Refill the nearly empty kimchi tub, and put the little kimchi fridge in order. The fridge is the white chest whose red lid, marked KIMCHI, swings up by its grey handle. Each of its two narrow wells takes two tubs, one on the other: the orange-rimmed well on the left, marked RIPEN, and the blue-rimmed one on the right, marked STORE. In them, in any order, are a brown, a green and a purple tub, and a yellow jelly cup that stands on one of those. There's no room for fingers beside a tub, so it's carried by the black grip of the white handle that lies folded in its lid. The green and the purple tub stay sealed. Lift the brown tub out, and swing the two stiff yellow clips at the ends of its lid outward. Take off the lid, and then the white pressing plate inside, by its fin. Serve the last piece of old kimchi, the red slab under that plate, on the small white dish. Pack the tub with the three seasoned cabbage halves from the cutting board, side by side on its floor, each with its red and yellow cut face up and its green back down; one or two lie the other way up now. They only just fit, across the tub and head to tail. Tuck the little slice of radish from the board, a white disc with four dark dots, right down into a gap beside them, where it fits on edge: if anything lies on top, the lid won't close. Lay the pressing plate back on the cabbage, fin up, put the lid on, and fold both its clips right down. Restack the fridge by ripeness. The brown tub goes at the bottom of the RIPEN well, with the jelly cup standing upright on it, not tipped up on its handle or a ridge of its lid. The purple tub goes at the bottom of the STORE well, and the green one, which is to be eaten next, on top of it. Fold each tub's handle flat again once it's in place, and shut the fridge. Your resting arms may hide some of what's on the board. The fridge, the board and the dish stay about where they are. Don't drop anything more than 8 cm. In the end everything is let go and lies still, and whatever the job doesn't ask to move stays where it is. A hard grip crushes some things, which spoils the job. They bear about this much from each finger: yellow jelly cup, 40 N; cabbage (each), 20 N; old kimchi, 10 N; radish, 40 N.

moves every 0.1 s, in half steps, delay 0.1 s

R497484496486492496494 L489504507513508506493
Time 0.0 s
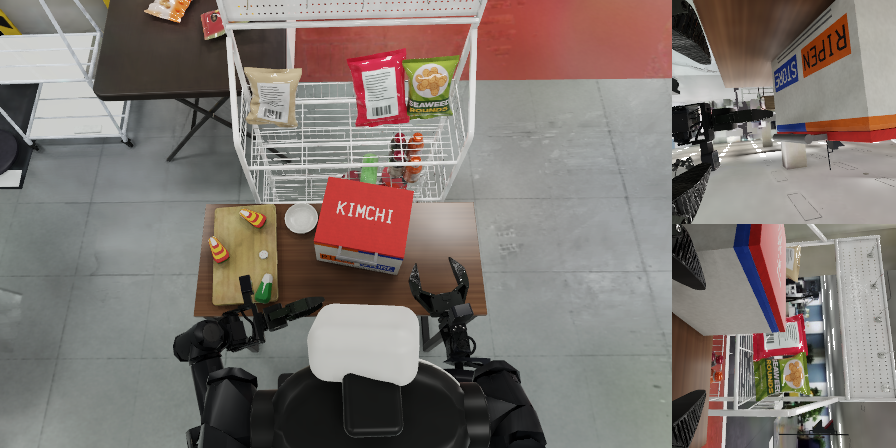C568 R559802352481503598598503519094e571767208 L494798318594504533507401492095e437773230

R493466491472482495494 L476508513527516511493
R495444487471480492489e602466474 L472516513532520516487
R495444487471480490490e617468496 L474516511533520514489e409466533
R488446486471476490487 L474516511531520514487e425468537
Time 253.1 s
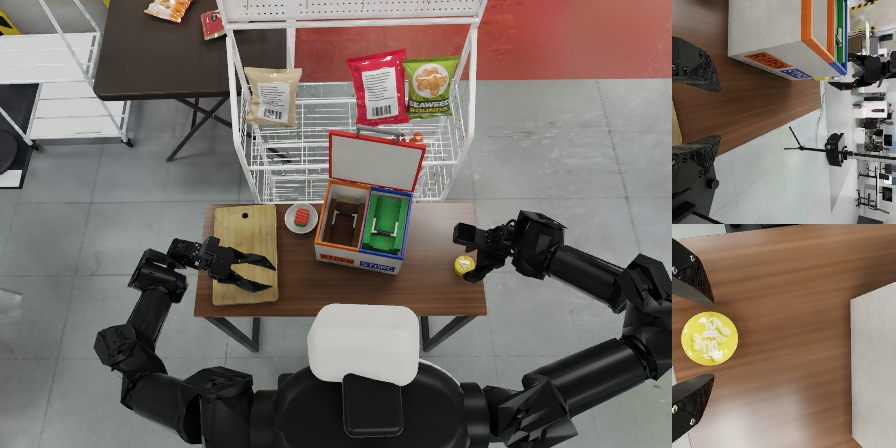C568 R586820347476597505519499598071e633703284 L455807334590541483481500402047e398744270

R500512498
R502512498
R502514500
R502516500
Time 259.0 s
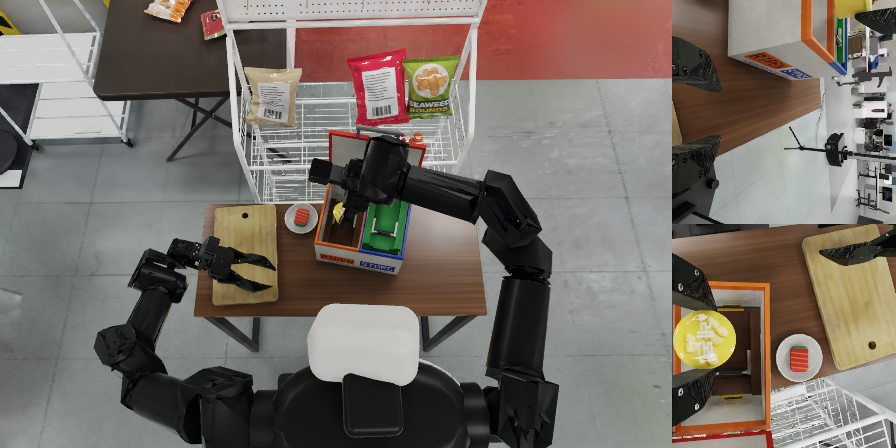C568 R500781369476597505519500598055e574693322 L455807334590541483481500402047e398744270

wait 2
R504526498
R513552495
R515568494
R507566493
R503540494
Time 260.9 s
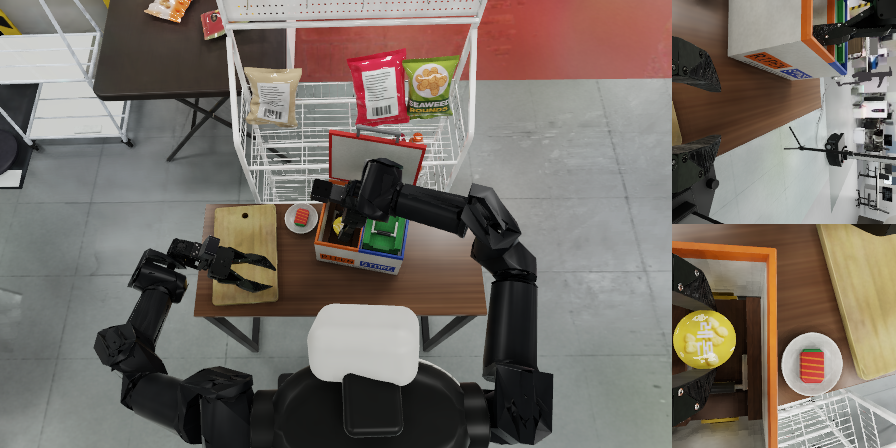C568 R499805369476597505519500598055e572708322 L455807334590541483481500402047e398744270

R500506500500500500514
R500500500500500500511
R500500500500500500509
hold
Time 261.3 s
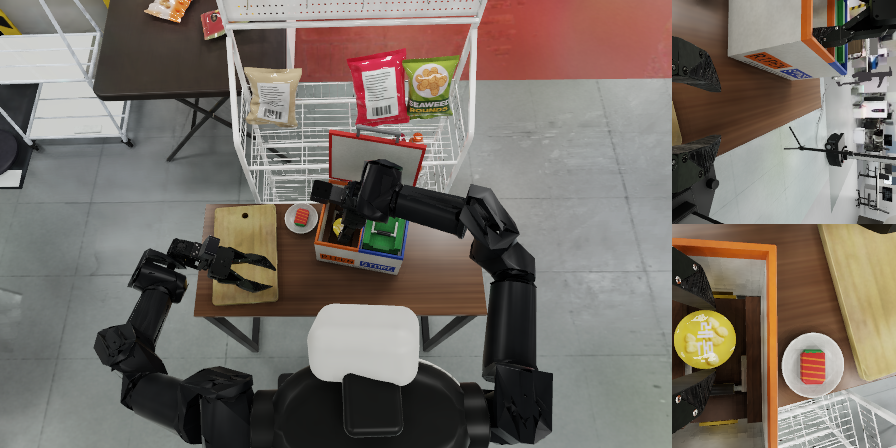C568 R499806369476597504519500598063e571709322 L455807334590541483481500402047e398744270

hold
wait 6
R504482498
R508462497
R510444499
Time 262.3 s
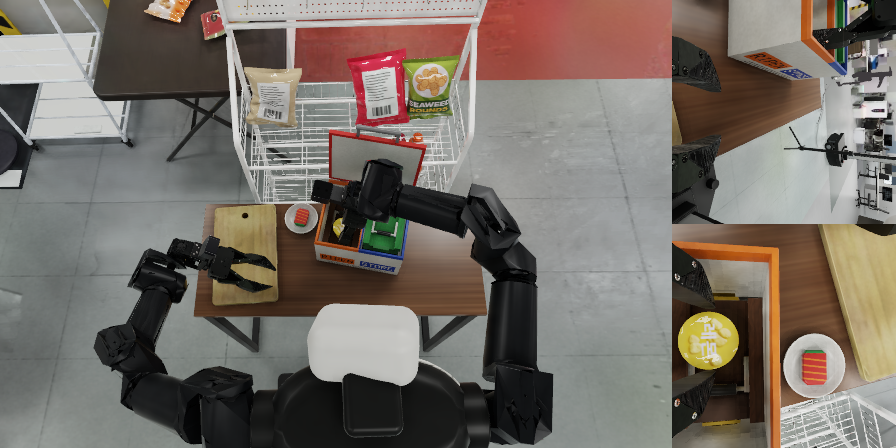C568 R500805369476597504519501598065e572707322 L455807334590541483481500402047e398744270

R510438499
R516416502504500500500
R522396503506500501500
R523392523520496502494
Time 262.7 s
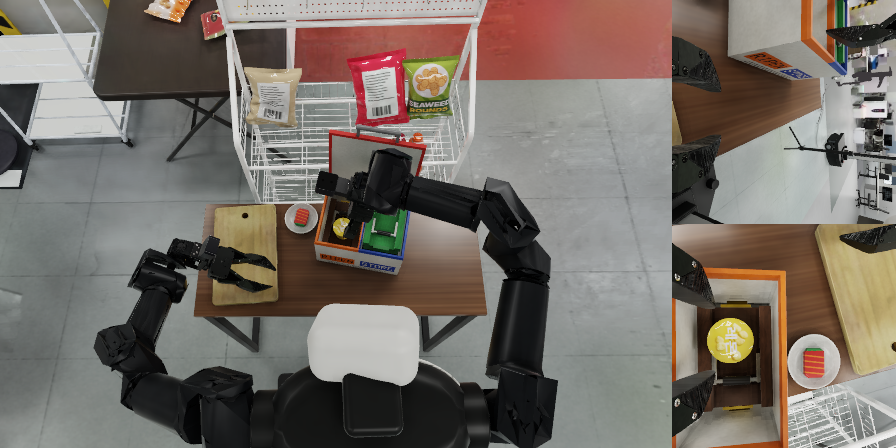C568 R504791368477597505520500598065e577700322 L455807334590541483481500402047e398744270

R526402535532496502494
R528412538536496500489
R524416537536494500491
R526416537538494501488
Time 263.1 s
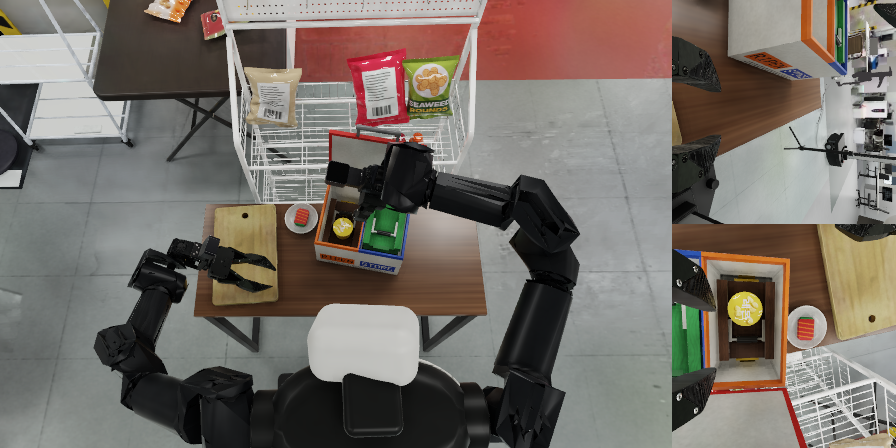C568 R510772376476594526518478596058e588691319 L455807334590541483481500402047e398744270

R526416537538494501492
R526416537538494501489
R526416537538496501492
R526418537536496500492
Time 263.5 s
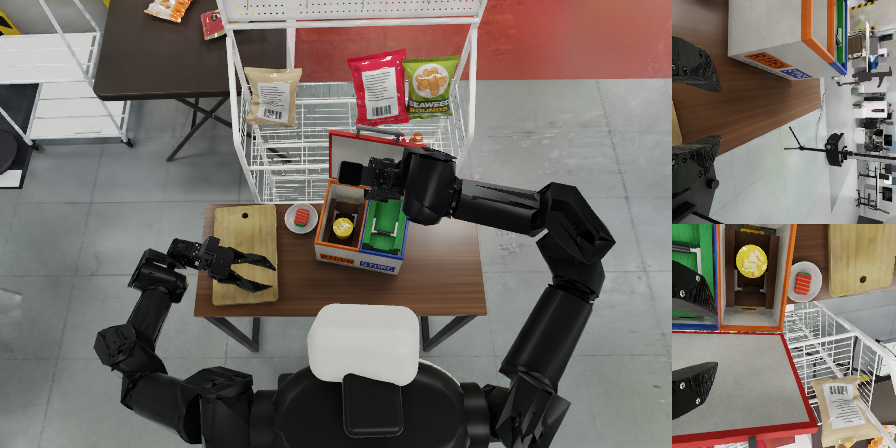C568 R516755385475583550515452586047e598687314 L455807334590541483481500402047e398744270

R524418537536494500495
R526418537538496501500
R530422536536496500500
R523438527528496499500
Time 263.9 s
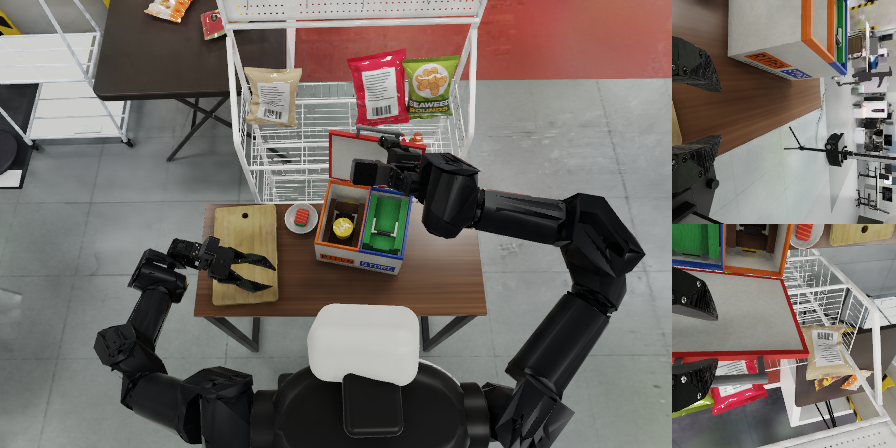C568 R521738394473566570513430570041e606684310 L455807334590541483481500402047e398744270

R520452520522498499500
R507476509512498499500
R502494500
hold
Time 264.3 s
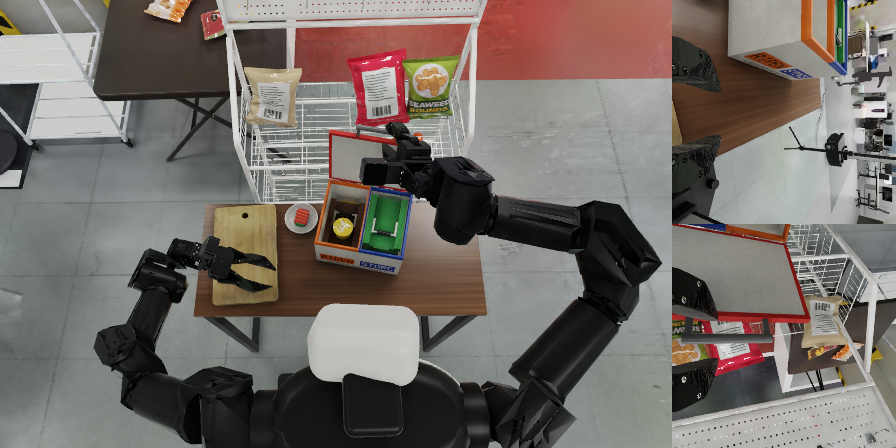C568 R524729398472556578512421561041e610684307 L455807334590541483481500402047e398744270

hold
hold
R494512513
R491520525
R491526525
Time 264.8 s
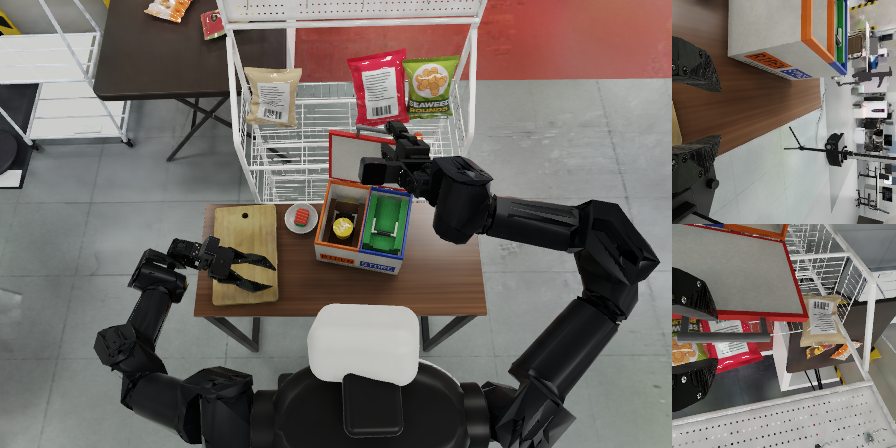C568 R524730399472555578512421560041e609684307 L455807334590541483481500402047e398744270

R495516511
R495512509
R494510513
R496514516
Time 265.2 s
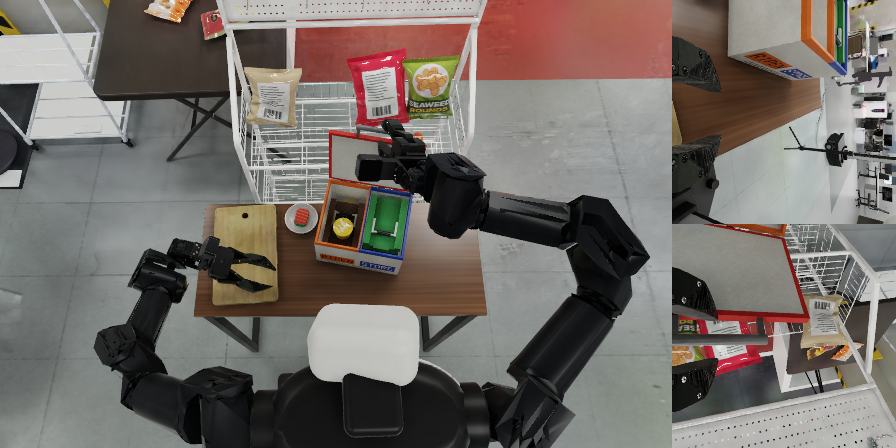C568 R522733402472555578512421560041e607685309 L455807334590541483481500402047e398744270

R497510510
R497510508
R495508509
R497512512
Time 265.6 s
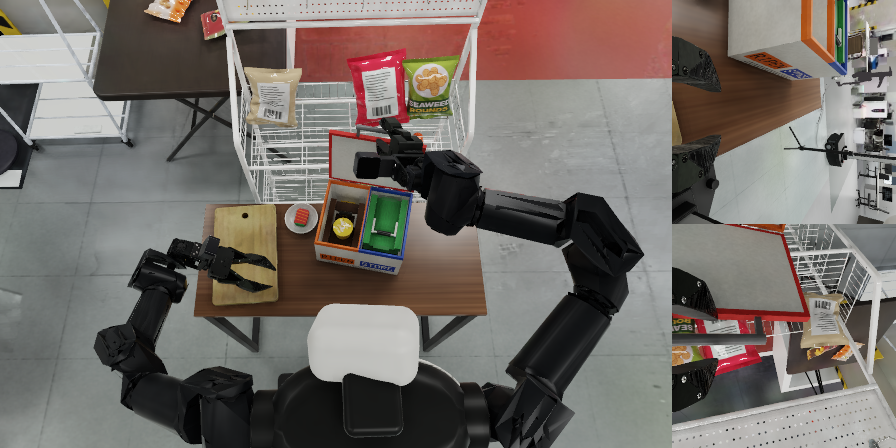C568 R521735404472555578512421560041e606686310 L455807334590541483481500402047e398744270

R497510510
R499508506500500500494
R498504502500500500494
R500502500500500500488
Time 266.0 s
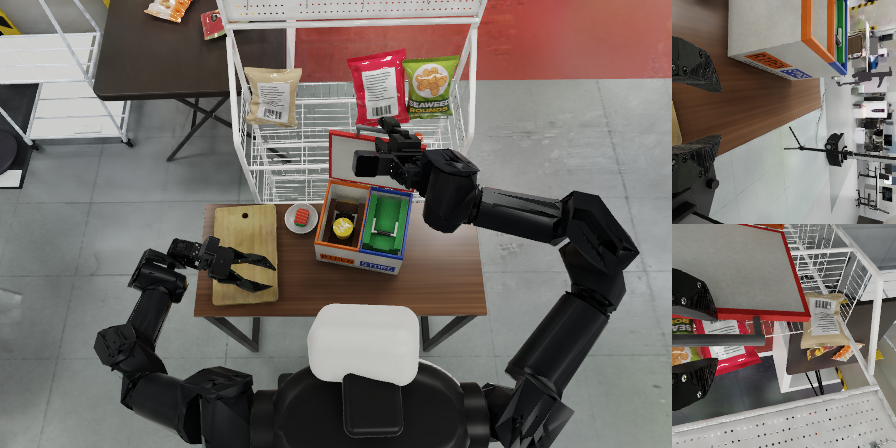C568 R521736406472555578512421560039e605687311 L455807334590541483481500402047e398744270

R500500500500500500488
R500500500500500500488
R500500500500500500488
R500500500500500500488
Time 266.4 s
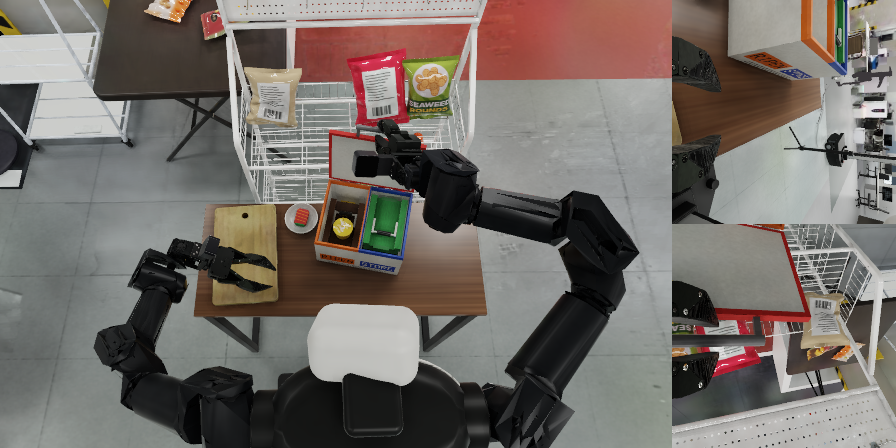C568 R521736406472555578512421560026e605687311 L455807334590541483481500402047e398744270

R500500500500500500488
R500500500500500500489
R500500500500500500491
R500502500498500500492
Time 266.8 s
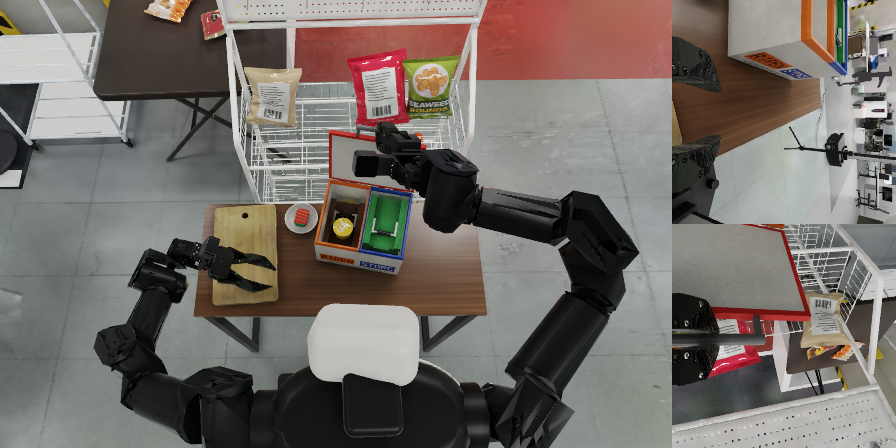C568 R521736406472555578512421560013e605687311 L455807334590541483481500402047e398744270

R500502500498500500493
R500502500500500500495
R500502498500500500504
hold
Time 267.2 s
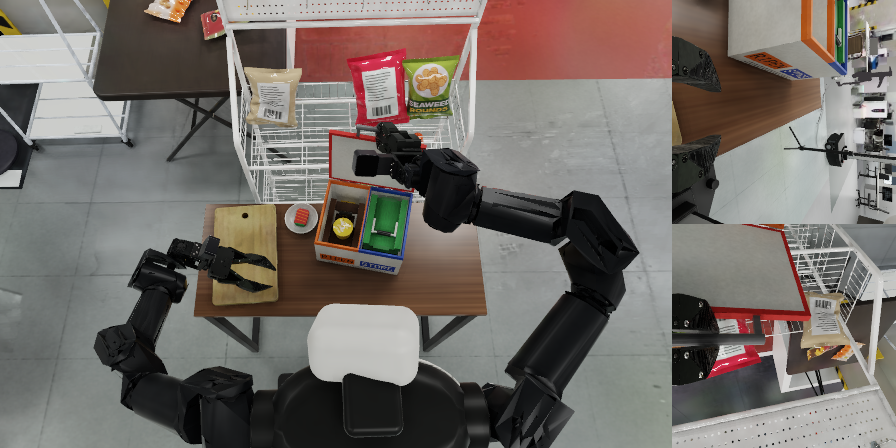C568 R521736406472555578512421560013e605687311 L455807334590541483481500402047e398744270

hold
hold
hold
R494500469496500500500
R487500440492500501500
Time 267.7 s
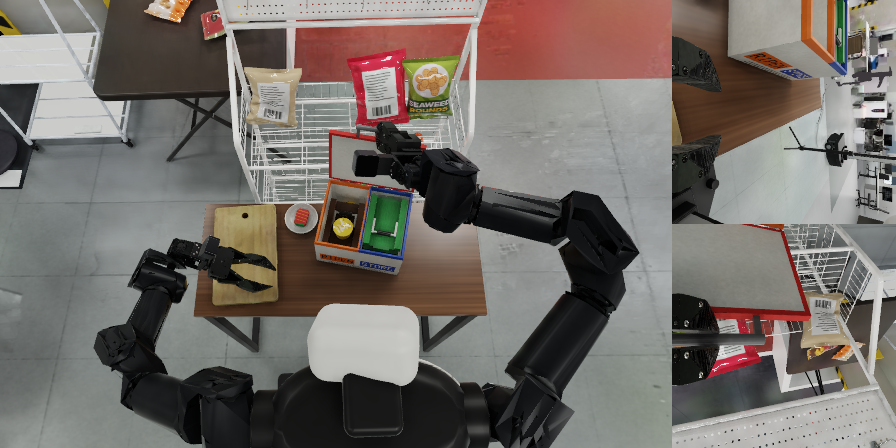C568 R521736405472556578512421560013e605687310 L455807334590541483481500402047e398744270

R486500434490500501500
R486506432490498501500
R484510430492498501500
R486514434492500501500
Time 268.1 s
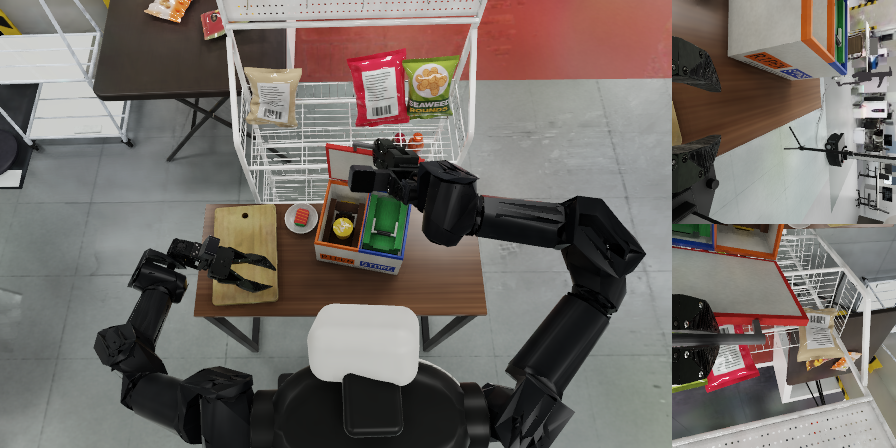C568 R518736392471560575513425565013e606686310 L455807334590541483481500402047e398744270

R484520434490500501500
R484524432490498503500
R484524436492498503500
R485528438492498501500e496492502
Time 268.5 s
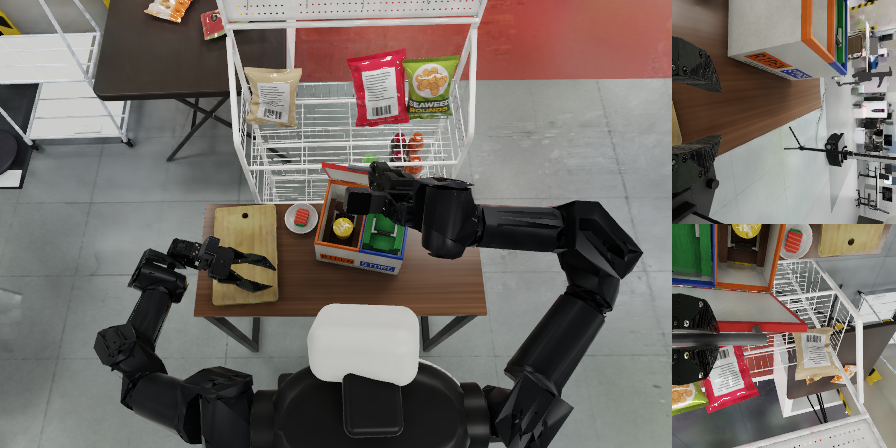C568 R516739379471564571514429569013e605689311 L455807334590541483481500402047e398744270

R485532438492498501500e496482500
R488530446494500501500
R488534450494500501500
R488540448492500501500
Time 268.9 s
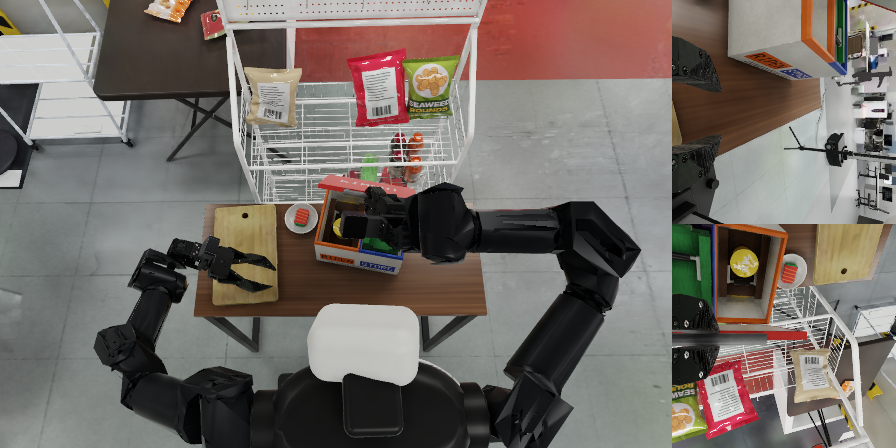C568 R513746366470568567514433573013e605688311 L455807334590541483481500402047e398744270

R488542450492500501500e496490502
R487546454492498501500e496492500
R491550457494498501500
R491552459494500501500
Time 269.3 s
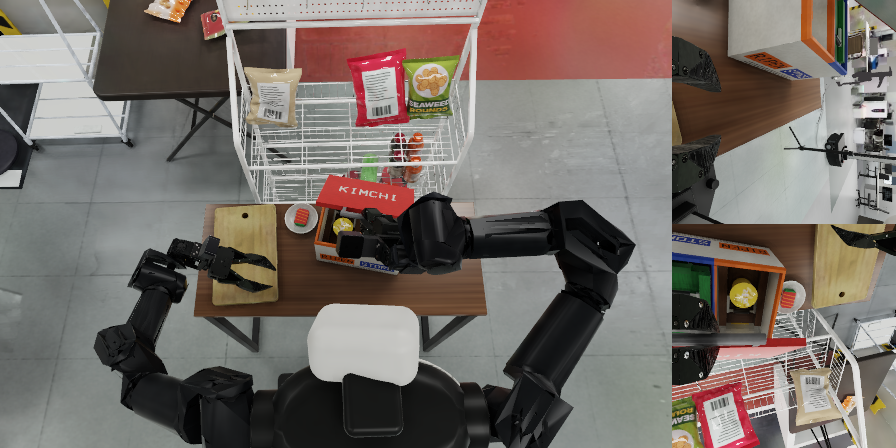C568 R511755356469571563515438577013e604689312 L455807334590541483481500402047e398744270

R491560459492500501500
R492564463492500501500
R494560467494500501500
R495562471
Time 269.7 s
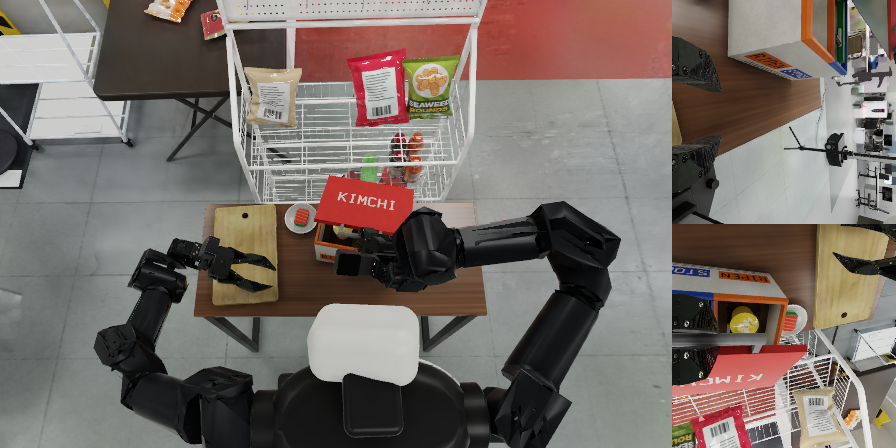C568 R510767348468573560516442580013e603695313 L455807334590541483481500402047e398744270

R495562477
R496556479
R498540486
R497532490
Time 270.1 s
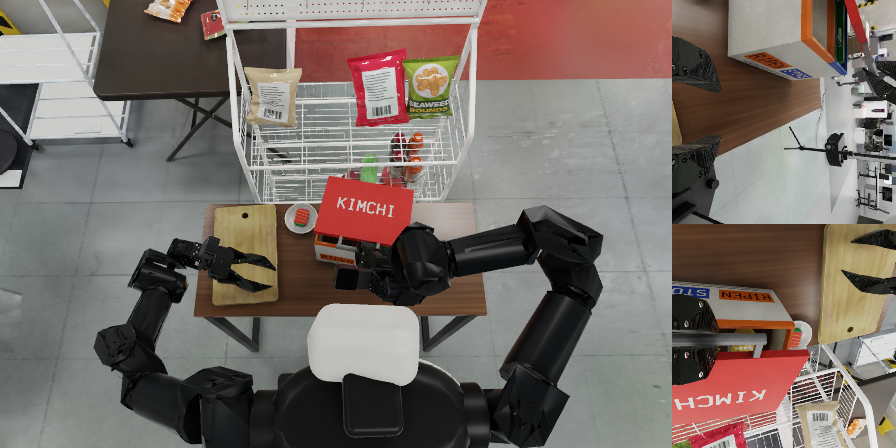C568 R509778344468574560516442580013e601702314 L455807334590541483481500402047e398744270

R499528494
R499526494
R498520496
R498518496
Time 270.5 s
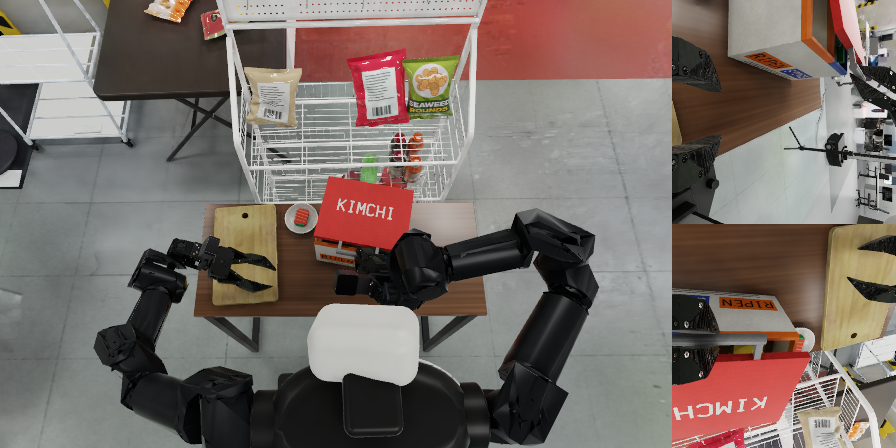C568 R509783343468574560516442580012e601706314 L455807334590541483481500402047e398744270

R498516496
R498516496
R498518496
R498514498
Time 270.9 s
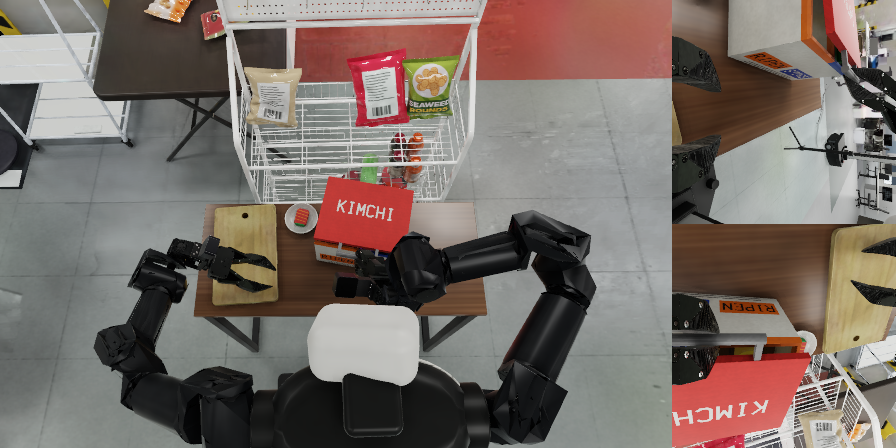C568 R509786343468574560516442580013e601708314 L455807334590541483481500402047e398744270

R498506498
hold
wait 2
R498510498
R498514498
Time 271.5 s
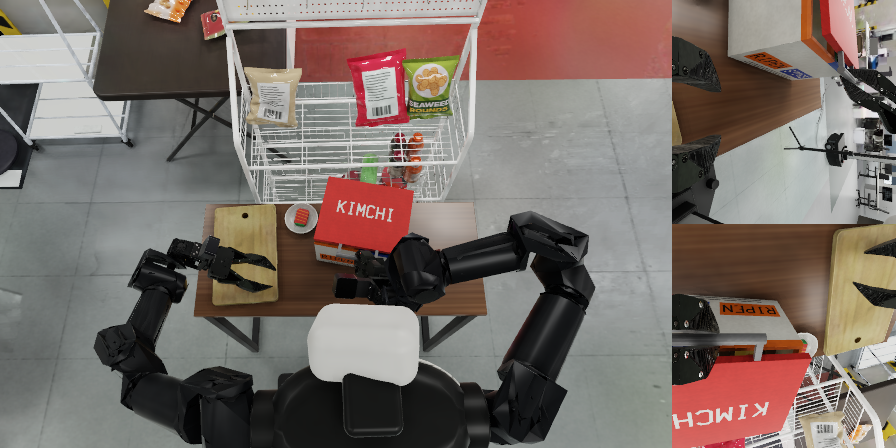C568 R509787342468574560516442580013e600709314 L455807334590541483481500402047e398744270

R498516498
R498516498
R498516498
R500514498
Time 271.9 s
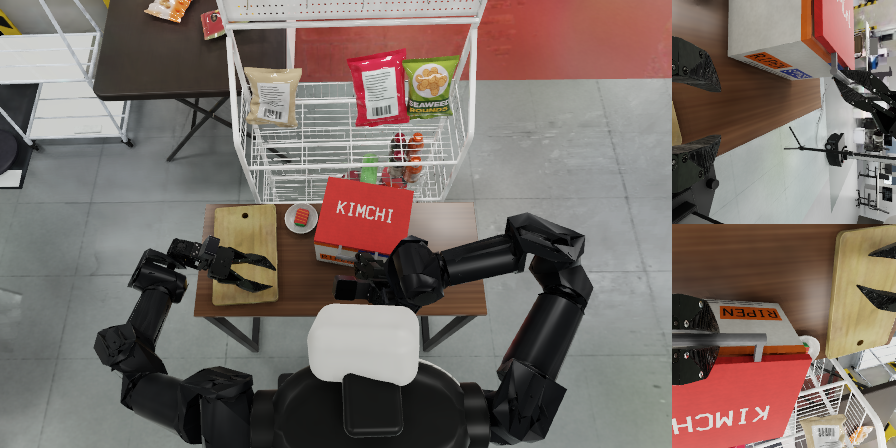C568 R509790342468574560516442580013e600711314 L455807334590541483481500402047e398744270

R500508498498500500524
R500504498498500500524
R500502502500500500519
R499498506502500500509
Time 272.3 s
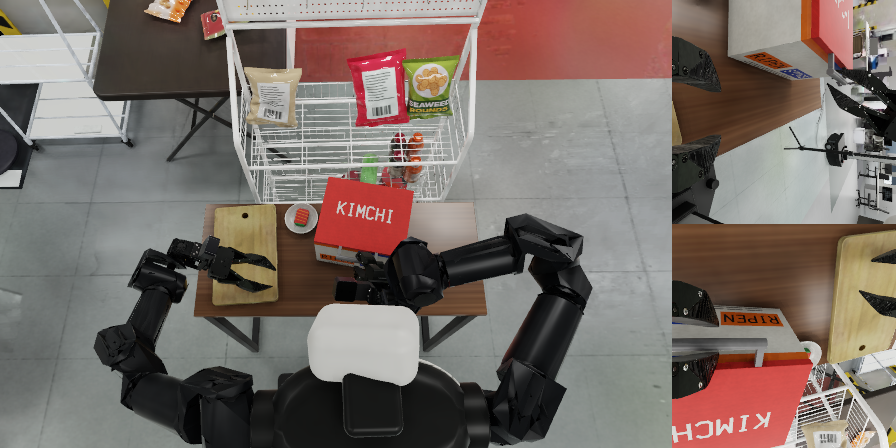C568 R509792341468575558515443581030e600711314 L455807334590541483481500402047e398744270

R499498506
R499496506
R499496506
R500498504
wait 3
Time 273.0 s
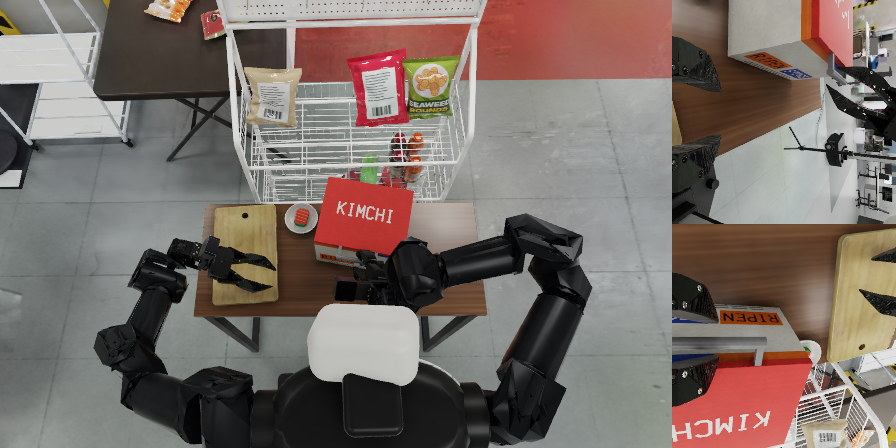C568 R508792342468574559515443581035e600711314 L455807334590541483481500402047e398744270

hold
R508480487
R517460472
R532444470
R543438475
R553432482
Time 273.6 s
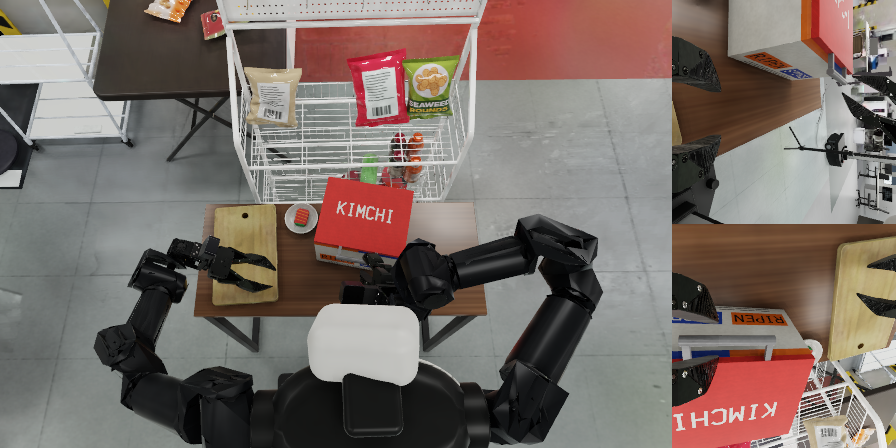C568 R514784337469575558515443581035e605707312 L455807334590541483481500402047e398744270

R558432487
R535458494
R508484499
R500498496
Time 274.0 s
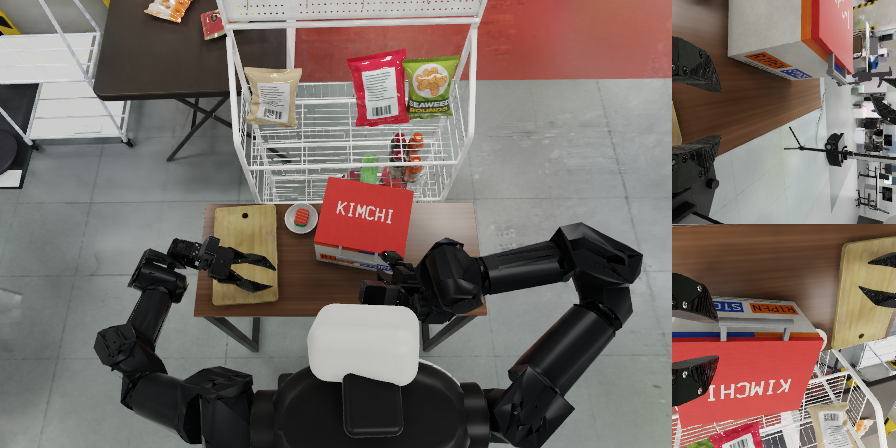C568 R522774335468574559516442580035e615700305 L455807334590541483481500402047e398744270

hold
hold
hold
hold
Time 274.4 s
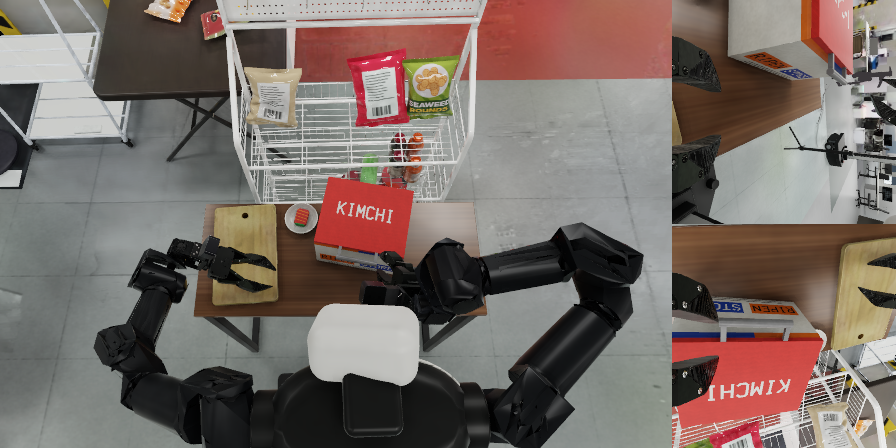C568 R522774334468574559516443580035e615700305 L455807334590541483481500402047e398744270

hold
hold
hold
hold
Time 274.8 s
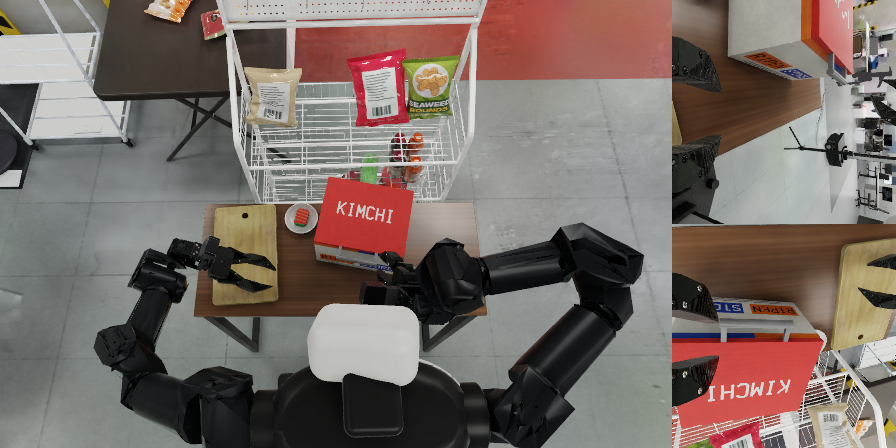C568 R522774334468574559515443580035e615700305 L455807334590541483481500402047e398744270

hold
hold
hold
hold
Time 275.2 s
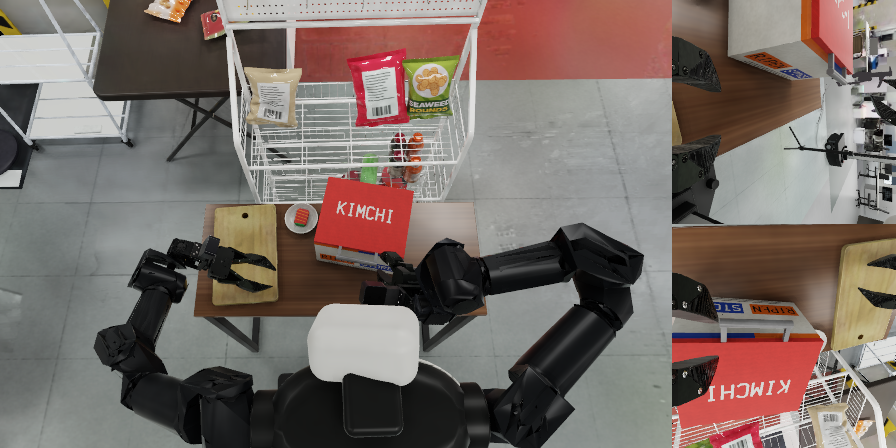C568 R522774334468574559515443580035e615700305 L455807334590541483481500402047e398744270

done
